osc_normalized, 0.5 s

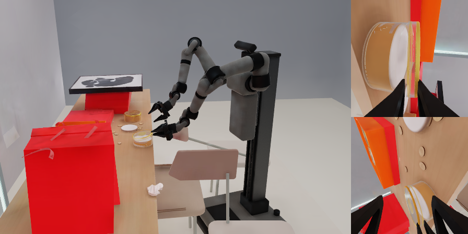R 473 -219 102, 87 11 -47, -48 12 -87, 58. L 513 -71 61, 93 -29 -22, 21 -6 98, 15. Camera 992 1643 804, -32 -88 -34, -94 34 0

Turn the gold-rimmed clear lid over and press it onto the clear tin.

[0.000, 0.000, 0.000, 0.000, 0.000, 0.000, -0.33, -0.016, -0.015, 0.019, 0.008, 0.015, 0.000, 0.34]
